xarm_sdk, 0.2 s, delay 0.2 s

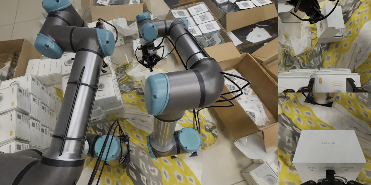R 435 -67 210, -43 -11 -90, -25 97 0, 0. L 372 181 410, 4 -25 -97, -99 -15 0, 56. Camera -111 41 973, 46 -2 -89, -9 -100 -2
right.set_servo_cartesian([435.0, -66.6, 210.2, -179.9, -26.3, -165.4])
right.set_gripper_position(0)
left.set_servo_cartesian([371.7, 180.9, 409.8, 179.8, -14.9, -81.1])
left.set_gripper_position(543)

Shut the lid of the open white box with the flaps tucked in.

right.set_servo_cartesian([395.3, -77.4, 190.4, -180.0, -25.2, -165.3])
right.set_gripper_position(3)
left.set_servo_cartesian([371.7, 180.8, 409.7, 179.7, -14.9, -81.0])
